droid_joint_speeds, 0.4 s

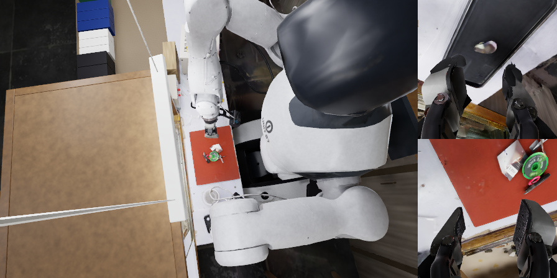R joints 39 -80 -74 -122 -74 -9 0, 255 -125 109, -7 23 -97, 25 95 20, 56. L joints 150 93 -86 -116 49 9 1, 270 267 62, 0 0 -100, -65 76 0, 36. Camera 318 149 1094, -4 -24 -97, -99 16 0

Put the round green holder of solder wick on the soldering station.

[-0.24, -0.55, 0.39, 0.34, 0.00, -0.48, 0.11, 0.54, 0.00, 0.00, 0.00, 0.00, 0.00, 0.00, 0.00, 0.70]
